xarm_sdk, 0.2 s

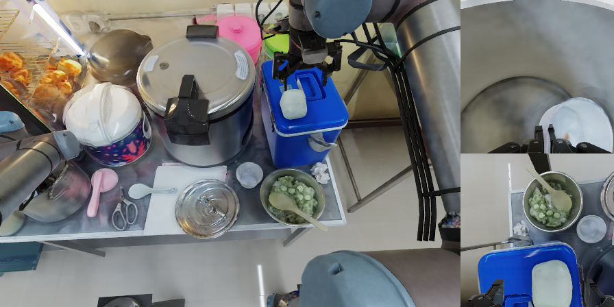R 516 -232 424, -4 -19 -98, 8 98 -19, 87. L 411 617 85, -25 22 -94, 14 97 19, 7. Camera 76 -23 874, 49 -2 -87, -6 -100 -1
right.set_servo_cartesian([515.6, -231.9, 423.7, -169.1, -1.2, 175.0])
right.set_gripper_position(847)
left.set_servo_cartesian([411.4, 617.1, 85.2, 168.6, -15.6, 175.0])
left.set_gripper_position(68)

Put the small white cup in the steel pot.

right.set_servo_cartesian([515.7, -232.0, 424.0, -169.1, -1.3, 175.1])
right.set_gripper_position(849)
left.set_servo_cartesian([409.6, 617.9, 75.7, 168.3, -15.9, 175.0])
left.set_gripper_position(217)
